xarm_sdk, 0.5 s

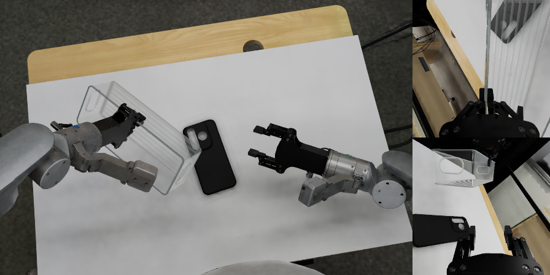R 380 -124 150, 50 86 -13, 68 -29 68, 44. L 458 104 173, 39 -57 -72, -53 50 -68, 3. Camera 132 23 1124, 27 -4 -96, -16 -99 0
right.set_servo_cartesian([380.2, -124.0, 149.7, 101.1, -46.2, 141.9])
right.set_gripper_position(539)
left.set_servo_cartesian([457.6, 103.8, 173.5, -136.7, -5.9, -139.2])
left.set_gripper_position(34)

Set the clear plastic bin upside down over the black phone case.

right.set_servo_cartesian([361.0, -112.8, 182.5, 94.2, -76.3, 136.4])
right.set_gripper_position(549)
left.set_servo_cartesian([467.1, 77.5, 188.2, -106.4, -15.0, -135.0])
left.set_gripper_position(0)
